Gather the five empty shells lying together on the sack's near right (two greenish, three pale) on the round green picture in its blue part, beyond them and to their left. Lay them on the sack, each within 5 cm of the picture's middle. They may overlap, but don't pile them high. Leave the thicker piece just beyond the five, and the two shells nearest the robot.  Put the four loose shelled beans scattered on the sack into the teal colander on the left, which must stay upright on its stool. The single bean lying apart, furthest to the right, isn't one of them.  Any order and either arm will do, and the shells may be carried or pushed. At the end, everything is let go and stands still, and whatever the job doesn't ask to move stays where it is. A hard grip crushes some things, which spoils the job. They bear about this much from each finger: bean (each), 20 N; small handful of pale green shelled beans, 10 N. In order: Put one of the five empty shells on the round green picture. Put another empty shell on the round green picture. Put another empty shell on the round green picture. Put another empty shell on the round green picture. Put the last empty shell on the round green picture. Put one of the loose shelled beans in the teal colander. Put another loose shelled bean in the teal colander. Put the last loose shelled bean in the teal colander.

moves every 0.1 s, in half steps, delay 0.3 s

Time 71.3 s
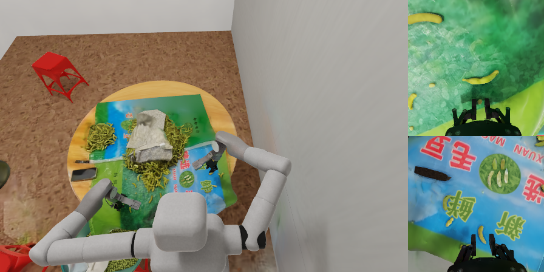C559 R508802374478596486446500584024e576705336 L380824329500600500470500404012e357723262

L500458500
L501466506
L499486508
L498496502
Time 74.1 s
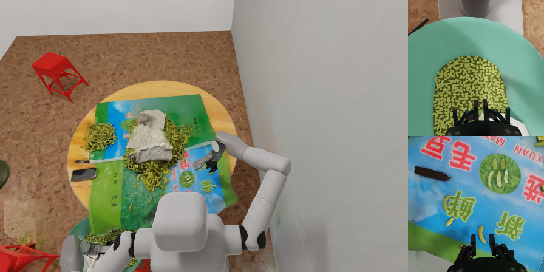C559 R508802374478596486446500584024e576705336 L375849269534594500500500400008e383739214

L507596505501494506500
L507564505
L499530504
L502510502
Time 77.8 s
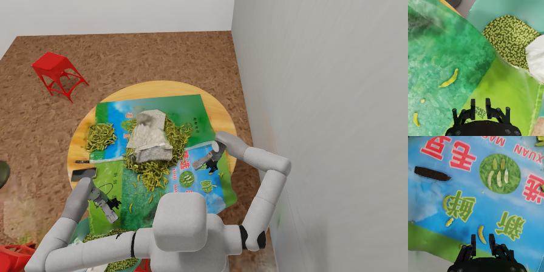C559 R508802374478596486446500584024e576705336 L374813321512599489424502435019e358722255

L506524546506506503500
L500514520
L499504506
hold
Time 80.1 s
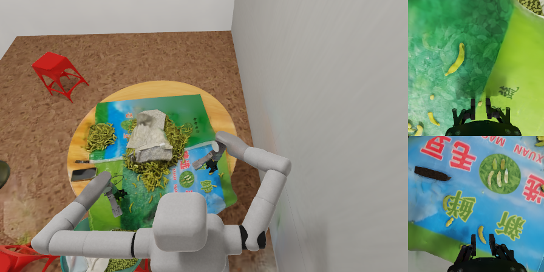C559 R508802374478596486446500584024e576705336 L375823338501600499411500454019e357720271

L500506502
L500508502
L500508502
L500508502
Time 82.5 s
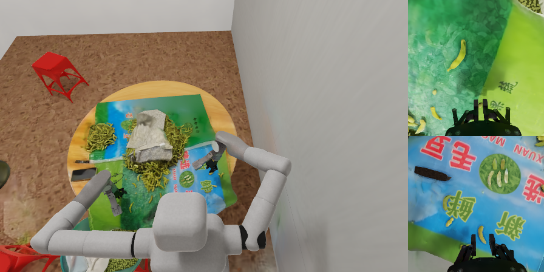C559 R508802374478596486446500584024e576705336 L374820339500600500411500454008e357720270

L499458431494476489500
L501470411486454479500
L494486401478442476500
L494496401476436475500
L489504388478438476500
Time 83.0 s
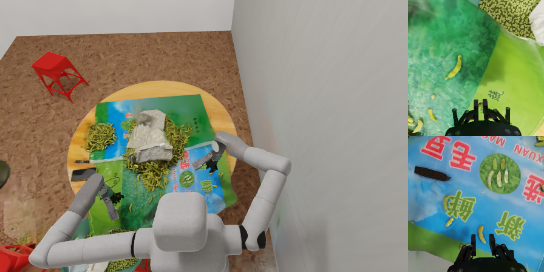C559 R508802374478596486446500584024e576705336 L374814327505600494417501445008e357724258

L487506373478440477500
L486508359483442481500
L487510353491446484500
L493526354493442482500
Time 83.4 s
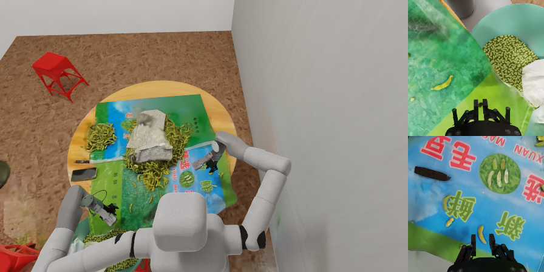C559 R508802374478596486446500584024e576705336 L375812307528595487448504415008e362725241

L496540361493440482500
L494584401494460497500e558538440
L497622442498482510500e538566471
L508638489504492511500
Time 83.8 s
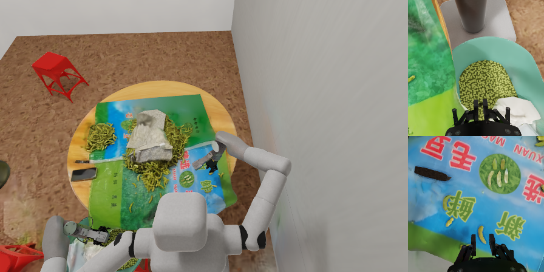C559 R508802374478596486446500584024e576705336 L372816279544590495485502401008e373723221

L510642500502492511500
L509644508502492511500
L508644510502492511500
L509640508500494510500
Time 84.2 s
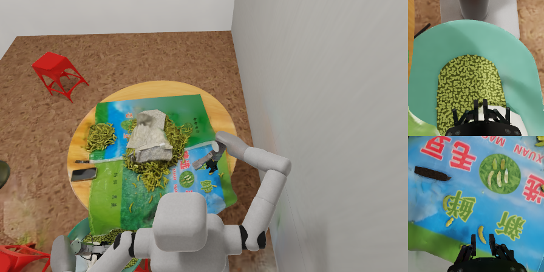C559 R508802374478596486446500584024e576705336 L371840268538592499499500400008e381734215

L508636510500494510500
L506598509500494508500
L506564509501496504500
L503530507e499514514
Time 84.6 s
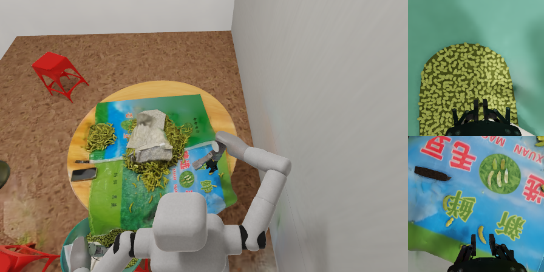C559 R508802374478596486446500584024e576705336 L371869268529596501502500400008e383751220

L504510503
hold
hold
hold
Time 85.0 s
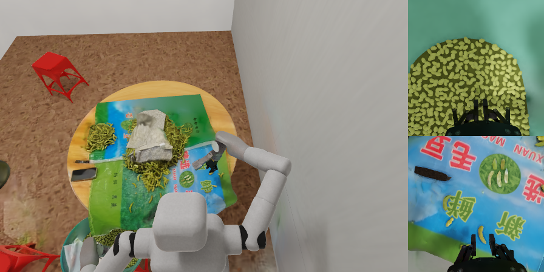C559 R508802374478596486446500584024e576705336 L372881269526596502505501400008e385759224

hold
L498500500500500500512
L500500500500500500512
L500500500500500500508
hold
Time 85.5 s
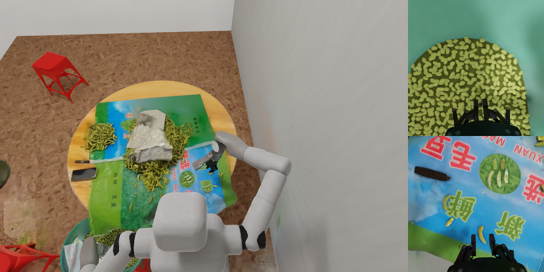C559 R508802374478596486446500584024e576705336 L372881269526596502505501400010e384759224

hold
hold
hold
L500472500501500496500
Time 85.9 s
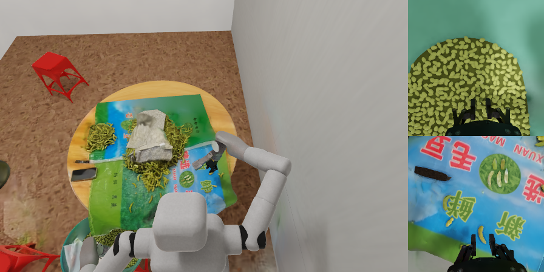C559 R508802374478596486446500584024e576705336 L372881269526596502505501400019e384758224

L500442500501500494500
L494400501500502492500
L496374499500502488500
L492362499500502488500
L493362495498502487500
L493362497500502488500
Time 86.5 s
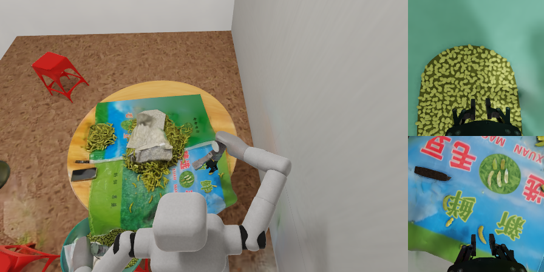C559 R508802374478596486446500584024e576705336 L373866270533594503506501400019e382750220

L493362497500502488500
L497366506500502488500
L501368518501504486500
L511404549502530498500
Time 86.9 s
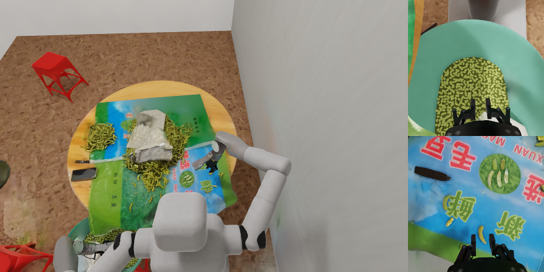C559 R508802374478596486446500584024e576705336 L373838270543590504506501400019e380733215

L517442572504554513500
L533470606505566517500
L538486621506568520500
L542494632509570518500
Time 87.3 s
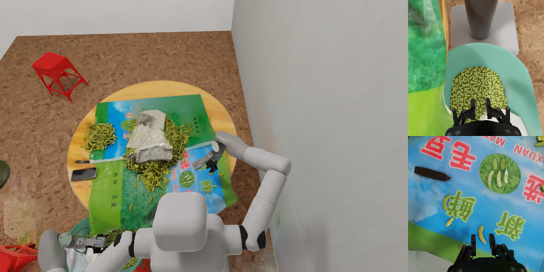C559 R508802374478596486446500584024e576705336 L374816277548588498493502400019e376723218

L543496630511570518500
L541500628517568519500
L541502626523566519500
L540504622523566517500
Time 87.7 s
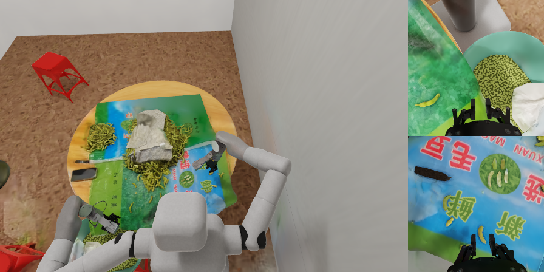C559 R508802374478596486446500584024e576705336 L381813300531594483448501414019e363723238

L540504622523566517500
L537512615521554516500
L537522609522542514500
L524526576515522509500e516466588
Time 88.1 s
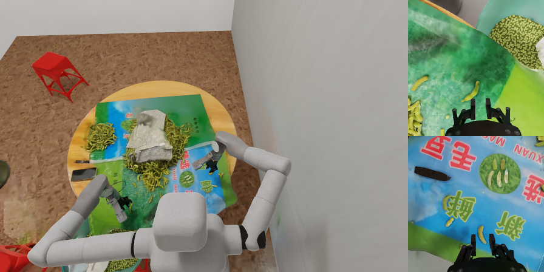C559 R508802374478596486446500584024e576705336 L389814325511599488415503447019e357721264

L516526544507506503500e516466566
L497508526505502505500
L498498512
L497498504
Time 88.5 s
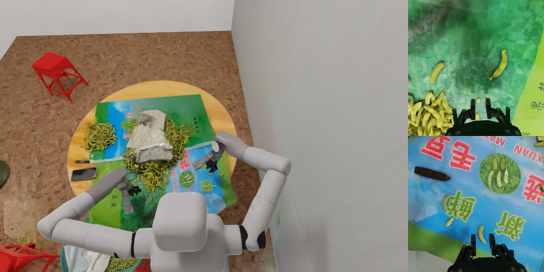C559 R508802374478596486446500584024e576705336 L396819343502600499405502469019e358717283

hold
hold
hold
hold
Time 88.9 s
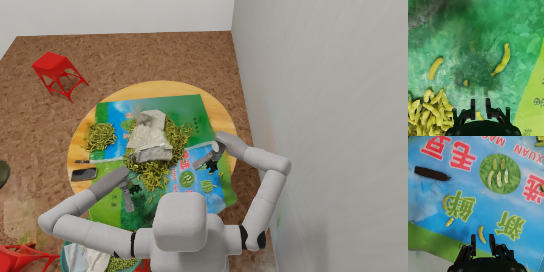C559 R508802374478596486446500584024e576705336 L396820345501600501405501470019e359715287

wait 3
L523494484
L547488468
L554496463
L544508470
